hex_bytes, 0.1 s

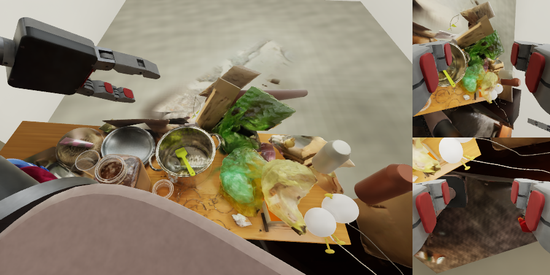R 543 496 -2, 0 100 -3, 88 -2 -48, 106. L -176 378 428, 60 66 46, 74 -68 1, 105. Base. Head 29 56. Camera 914, 1 83 55, 100 -1 0

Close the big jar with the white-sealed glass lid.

8008008008008008000007117888DF86E7507480008048017FF800800
